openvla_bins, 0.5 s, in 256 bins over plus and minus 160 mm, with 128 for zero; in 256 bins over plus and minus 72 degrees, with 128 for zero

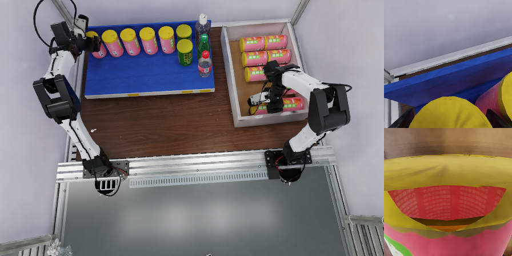R 359 -96 1078, 7 44 90, -6 -90 44, 68. L -458 -417 1074, 22 -57 79, 96 26 -9, 78. Camera 1031, -1 -32 -95

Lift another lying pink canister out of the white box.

104 104 91 138 119 140 166 124 148 81 127 129 129 213
